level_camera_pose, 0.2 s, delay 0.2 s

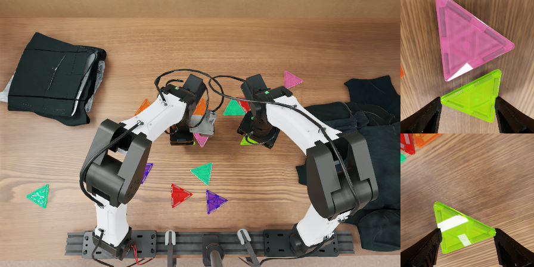R 168 859 277, 1 100 -3, 88 -2 -47, 62. L -54 882 297, -1 100 -1, 4 0 -100, 62. Camera 899, 0 95 32, 100 0 0
R542715319501600497588498453062 L487720324499600499504500400062

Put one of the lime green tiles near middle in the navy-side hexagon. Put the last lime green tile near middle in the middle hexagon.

R542714321500600498588499452056 L487721324500600499502499400056
